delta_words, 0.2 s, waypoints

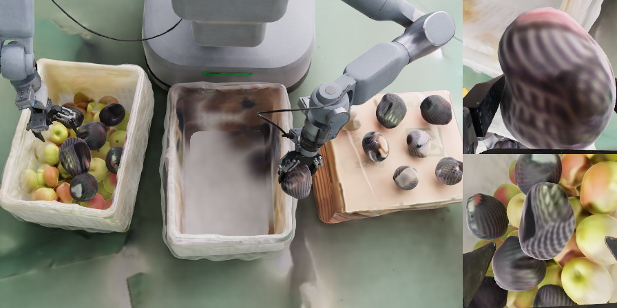R -476 1643 643, 21 91 -37, -97 16 -18, 101. L 200 1547 487, -20 91 -36, 93 29 23, 83. Camera 1924, 2 94 34, 100 -2 0

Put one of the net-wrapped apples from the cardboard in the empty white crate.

R right 2 down 9 away 1 tipaway 1 ccw 3 tipleft 1 L left 31 near 6 tipnear 3 cw 4 tipright 1 close 41
